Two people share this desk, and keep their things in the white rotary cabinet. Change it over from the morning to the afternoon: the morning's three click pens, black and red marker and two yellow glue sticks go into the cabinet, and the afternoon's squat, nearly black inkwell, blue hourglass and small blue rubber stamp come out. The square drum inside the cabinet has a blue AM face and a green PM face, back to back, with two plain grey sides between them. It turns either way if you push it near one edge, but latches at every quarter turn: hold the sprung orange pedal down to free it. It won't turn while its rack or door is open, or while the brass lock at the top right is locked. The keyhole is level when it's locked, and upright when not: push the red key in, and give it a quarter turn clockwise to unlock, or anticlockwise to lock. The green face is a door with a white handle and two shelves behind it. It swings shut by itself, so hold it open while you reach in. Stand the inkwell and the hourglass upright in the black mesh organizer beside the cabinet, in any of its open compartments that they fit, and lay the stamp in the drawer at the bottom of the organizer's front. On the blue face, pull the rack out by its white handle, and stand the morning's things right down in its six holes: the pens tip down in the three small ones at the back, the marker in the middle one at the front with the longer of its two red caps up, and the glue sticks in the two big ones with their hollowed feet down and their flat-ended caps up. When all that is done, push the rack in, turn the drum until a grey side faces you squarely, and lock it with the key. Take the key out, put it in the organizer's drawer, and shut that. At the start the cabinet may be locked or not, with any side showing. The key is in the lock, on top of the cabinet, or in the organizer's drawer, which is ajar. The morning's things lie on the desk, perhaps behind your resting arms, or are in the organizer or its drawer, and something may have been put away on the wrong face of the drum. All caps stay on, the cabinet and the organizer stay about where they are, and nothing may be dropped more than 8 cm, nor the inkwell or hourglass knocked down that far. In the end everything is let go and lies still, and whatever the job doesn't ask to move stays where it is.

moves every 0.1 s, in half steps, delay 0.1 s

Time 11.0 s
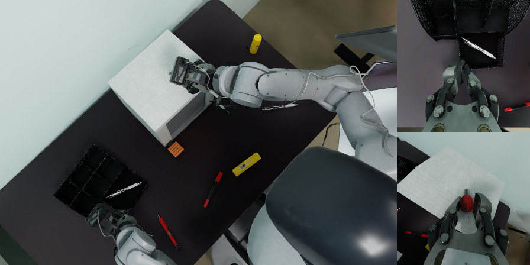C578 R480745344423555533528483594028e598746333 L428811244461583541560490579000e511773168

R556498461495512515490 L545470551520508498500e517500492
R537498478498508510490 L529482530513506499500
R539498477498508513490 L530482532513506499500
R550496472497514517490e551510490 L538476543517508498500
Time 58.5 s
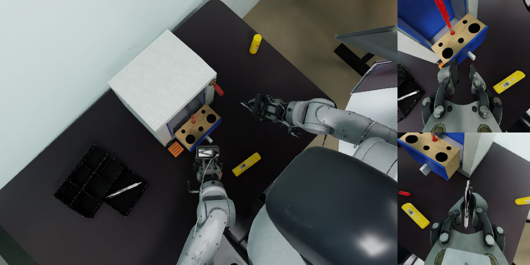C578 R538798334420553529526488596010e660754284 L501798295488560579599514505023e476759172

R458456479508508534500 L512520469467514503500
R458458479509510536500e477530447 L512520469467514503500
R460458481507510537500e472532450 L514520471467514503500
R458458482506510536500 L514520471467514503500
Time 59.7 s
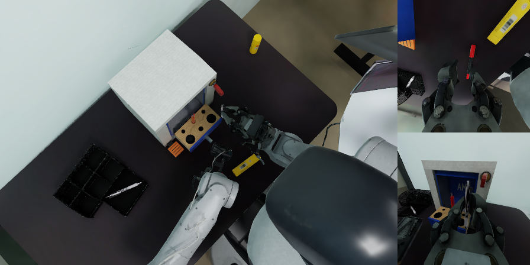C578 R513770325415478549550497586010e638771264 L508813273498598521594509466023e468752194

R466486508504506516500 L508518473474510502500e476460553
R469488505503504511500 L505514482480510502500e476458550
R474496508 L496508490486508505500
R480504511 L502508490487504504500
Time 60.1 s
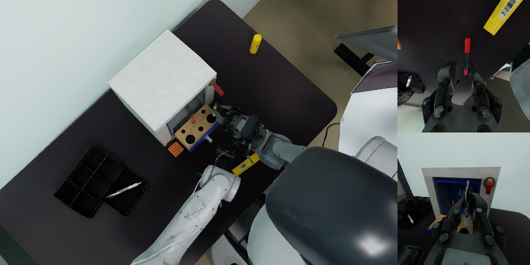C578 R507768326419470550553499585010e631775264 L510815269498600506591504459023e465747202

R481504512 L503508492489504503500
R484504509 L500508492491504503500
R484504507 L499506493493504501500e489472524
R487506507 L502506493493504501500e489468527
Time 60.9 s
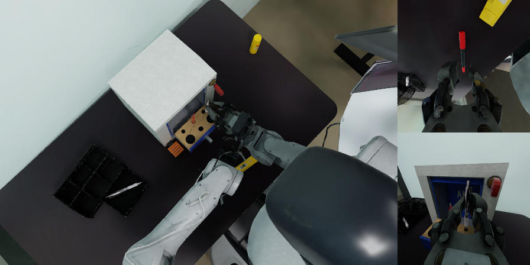C578 R502770329419469550553500585010e625777266 L511818266497600494589500455023e463740211

L494500503
hold
hold
hold
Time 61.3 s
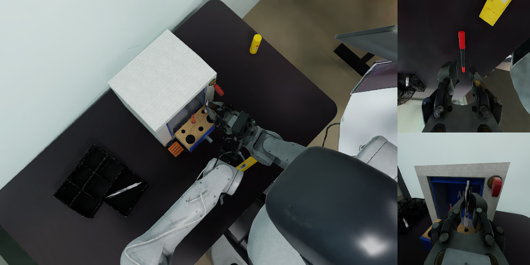C578 R501770329419469550553500585010e624777266 L511818266497600494589500455023e462737213

hold
R496508504500498500500 L497526503500498500514
R491514505501496499500 L494552503500496500514
R490516507503494500500 L494558497499498501509
R491514508503494500500 L499548496e504494516
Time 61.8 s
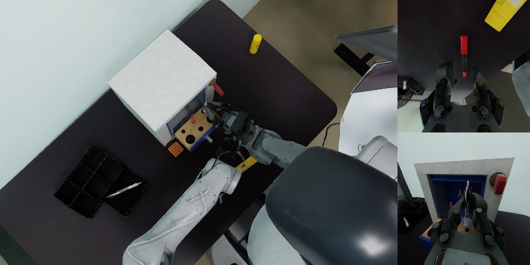C578 R500771329419469549552500586010e624777267 L510822267497600495590501456035e463739213

R497516508 L501538499e501486521
R500514506503496500500 L494530500
R500516503 L496518498
R501516504501496499500 L500508497
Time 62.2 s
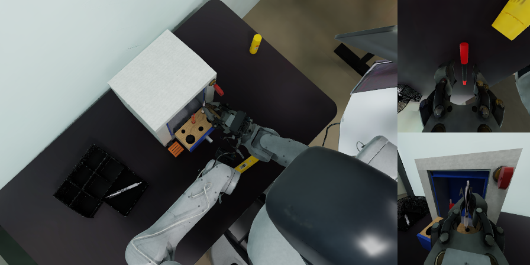C578 R499775330417468545548499588010e623778270 L510831267496600495590501456037e464738216

R503524503500494500500 Le495482513
R503532503501494499500 Le494478514
R501534504500494497500
R501518504 L497502497
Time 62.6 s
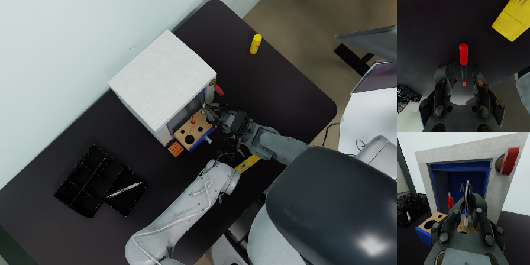C578 R499779330416468543545499589010e622778271 L510831267496600495590501456037e464736218

R501514504
R501514501503498500500 L499502496
R501518501501496499500 Le495484510
R500516503 Le495480513
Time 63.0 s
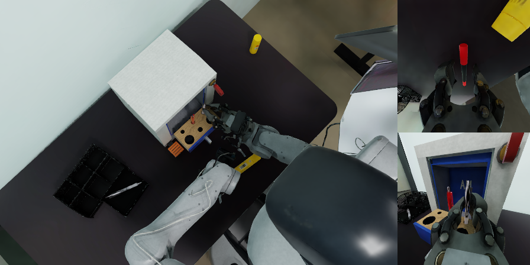C578 R499783330414468540543499590010e622778273 L510831267496600495590501456037e464736218

R500514503500498500500 L497502497
R501514501 L497502497
R501512501500498500500 L499502496
R501506501
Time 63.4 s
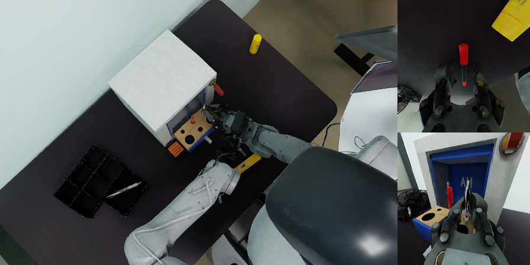C578 R499785330414468539542499591010e621778274 L510831267496600495590501456037e463733220

hold
hold
hold
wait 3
R500500500500500500515 L499502499500498500494
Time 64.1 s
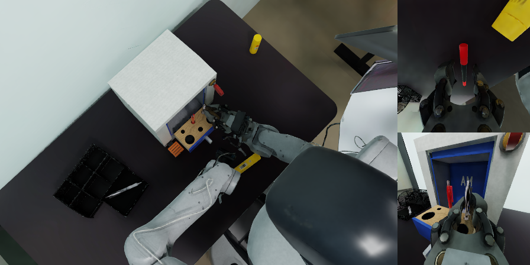C578 R499786330413468539541499591010e621778274 L510831267496600495590501456037e463733219

R500500500500500500515 L499502499500498500494
R500500500500500500511 L500502497499500499488
L502502496499500499488
L503502497499500499488
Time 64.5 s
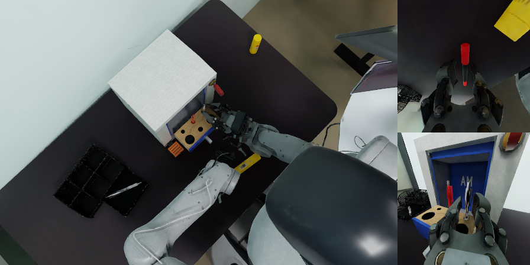C578 R499786330414468539541499591023e621778274 L509831267496600495590502457027e463733219

L503502497499500499488
L503502497499500499488
L504502499500500500490
L504500499500500500492
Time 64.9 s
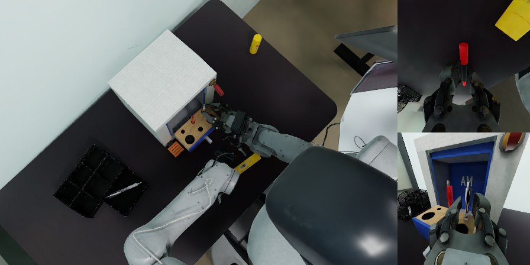C578 R499786330414468539541499591023e621778274 L509831267496600495590501457014e463733219

L504500499500500500495
L504502499499502499495
R526492489 L503472500503500497504
R553484477 L501442504506498494500
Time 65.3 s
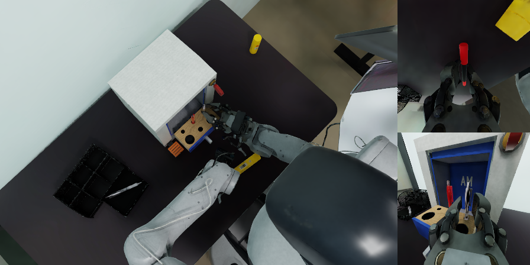C578 R500785330414468538541499591023e622778274 L510831266496600494590501457013e463733219

R547492480 L497446511506498497500
R548506507497504494500 L491458522516494493500
R557510528496510493500 L489460527524490488500
R542510524497508494500 L487470521517492492500
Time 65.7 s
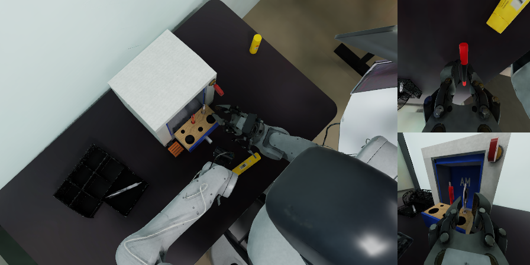C578 R509784329414469540542499591023e630776271 L509822268501600502592500460013e459729215

R532518531496508496500 L491476520516492493500
R535522549494510494500 L492474524521490491500
R542528559493514490500 L487472524523490489500
R527520535496508493500 L494482514513494493500
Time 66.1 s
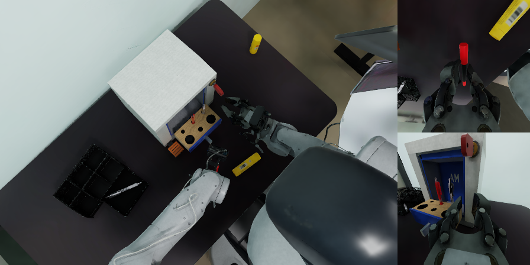C578 R516786336416472546548501588023e634774271 L507818271505599513594500465013e455728207

R527518535494508494500 L494480514513494493500
R534522548493510493500 L494474522519492491500
R542526559495514491500 L487472524521490491500
R527518535497508494500 L494482514513494493500
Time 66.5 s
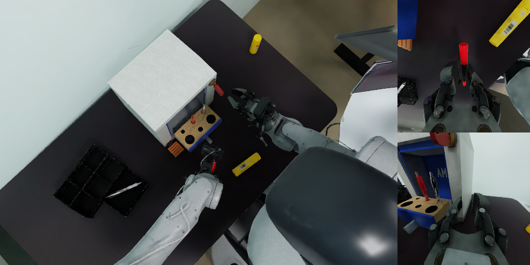C578 R522790345418478553554502584023e636773271 L505814274510596525595498470013e453727200

R527520535496508493500 L494482514513494493500
R534526548493510493500 L492474521519492491500
R542528559493514493500 L488472522521490491500
R526518536496508493500 L494482514513494493500
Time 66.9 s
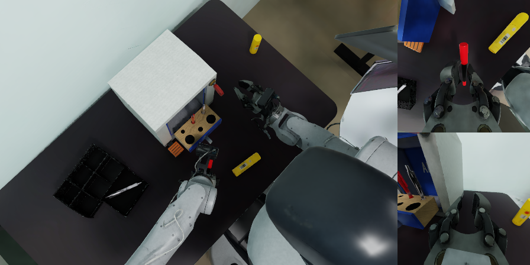C578 R529795355421484560560503580023e637773273 L503810278514592538597495476013e452727193

R526516536496508493500 L494482514513494493500
R534520550494512494500 L491474522520490489500
R542524562495514491500 L487472521522488488500
R526516539497508494500 L493482513513494493500
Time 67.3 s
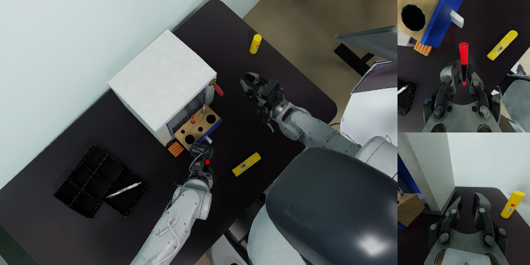C578 R535799364425490566566503575023e637773274 L501806282517585549598492481013e452727186

R527514538497508494500 L494480514513494493500
R534522548494512494500 L492474521519492491500
R542524562493514493500 L487472521521490491500
R526514539496508496500 L493482513513494493500
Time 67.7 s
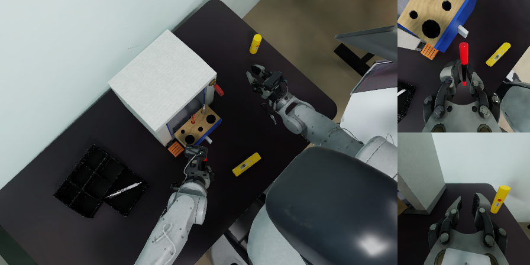C578 R541802371429494570570502571023e637773276 L500803284518580558598489485013e452727182

R526514539497508494500 L493480513513494493500
R533522549493512493500 L490474521519492491500
R544524561493514490500 L487472521521490491500
R527512538497508494500 L493482513511494495500
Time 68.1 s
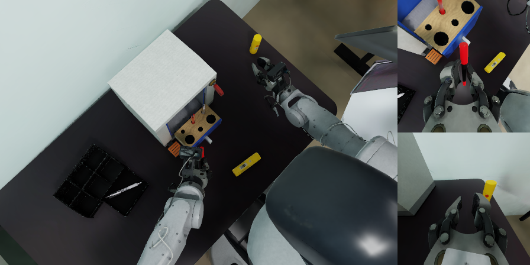C578 R548806382435501576576502565023e636773278 L498798288519570569598484489013e453728177

R525512535497508497500e490504507 L488478517517492492500
R529518542494510494500 L484462529529486487500e512518472
R531520548494512494500 L478462529530482485500e515522469
R530516543496510496500 L479464528530484482500
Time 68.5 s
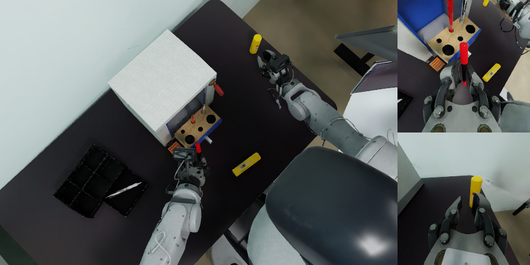C578 R553809389439505579579501561023e635773280 L496793292518559579598479493013e454730173

R519510526497506497500 L479462528532484484500
R507504510 L475464529530484485500
L479462531530484485500
L479462531532484484500
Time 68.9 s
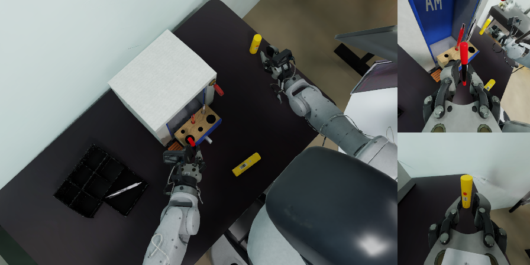C578 R556811394443508582582500557023e634773283 L492785298513535593595468499013e457734170

L482462531532486484500
L481466532529486484500
L485472539524488488500
L489482541517490492500
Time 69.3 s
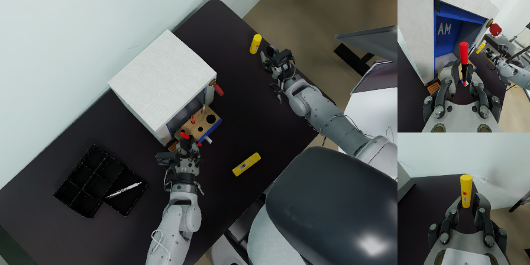C578 R557811394443508582582500557023e634774283 L488778305506514599591458500013e460740171

L493488531511494495500e517530517
L496496525506498497500e514524515
L498502524
L498500524
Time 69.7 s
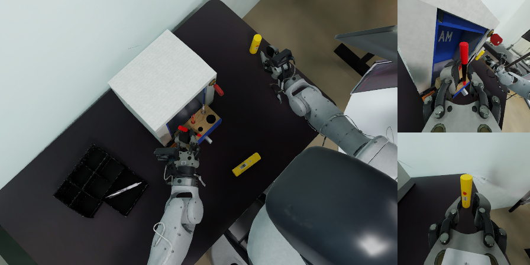C578 R557811394443508582582500557023e634774283 L487777310503507600589455501013e463745175

L499496520
L498494518
L498496518
L495496518
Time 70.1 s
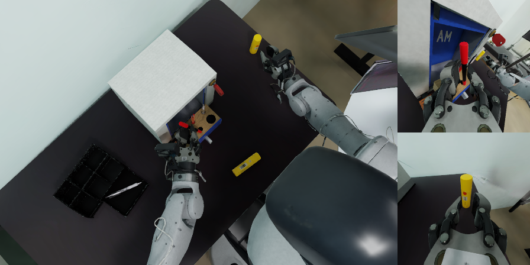C578 R557811394443508582582500557023e634774283 L488778314503507600589455501013e463747178

L497496517
L497494511
L498492507
L497492506
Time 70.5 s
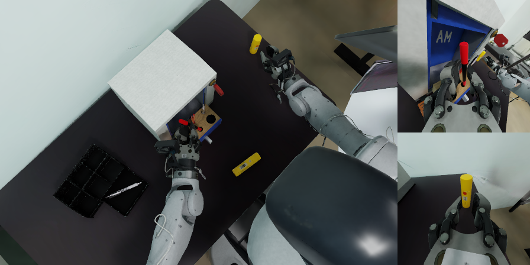C578 R556811394443508582582500557023e634774283 L487779315503507600589455501013e464748180

L497492506
L497492503
L498492504
L498492504
L497492503
L497492503
L497492503
L497492503
L497492503
L497494503
L500496503
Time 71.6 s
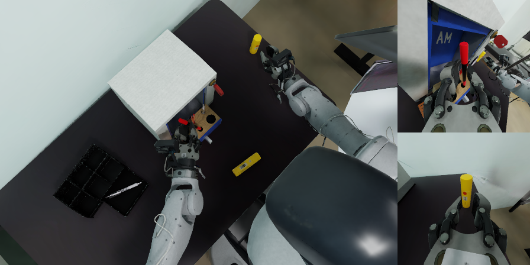C578 R556811394443508582582500557023e634774283 L487778316503507600589455501013e464748180

hold
hold
hold
R488504514500512500536 L506510500501498499500
R474508528499524499536 L510522499
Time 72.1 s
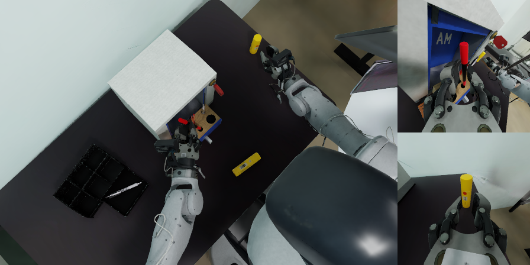C578 R557811395445508583583500556029e632774283 L487778316503506600589455500013e464748181

R462504530499522501524 L507526499
R465502530500518503506 L501522499
R475502532500510500500 L497514500
R477502530 L496512498
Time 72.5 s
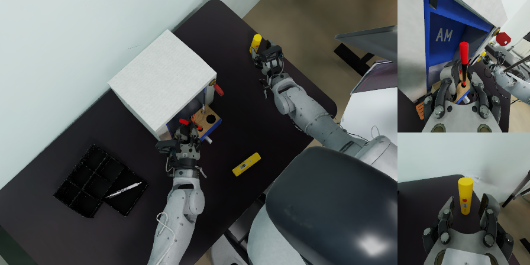C578 R551813401457509590590499543059e622777285 L487781316502506600589455501013e465749181

R490498521 L500508497500500506500
R496496507 L500506497500500511500
L511504497498498524500
L521498499499498534500
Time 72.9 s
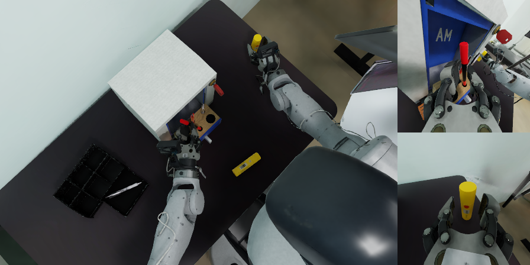C578 R549813404458509590591500542059e619777287 L488782316502505600591458500013e465749182

L531500498499502534500
L528500498499502531500
L521500499499502520500
L520502498498502516500
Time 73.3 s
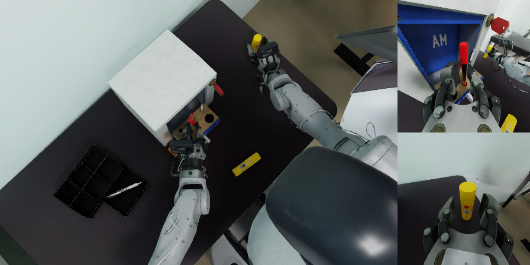C578 R549813404458509590591500542059e619777287 L492781316499506600598483502013e464749184

L520504498500500517500
L520504498500500517500e506506503
L518504499498502516500
L516508499498502510500
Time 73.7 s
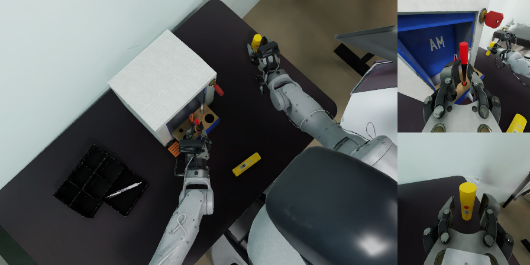C578 R549813404458509590591500542059e619777287 L494781316499506600600495502013e464749185

L514512498500500508500
L510510499
L506508497
L503506497
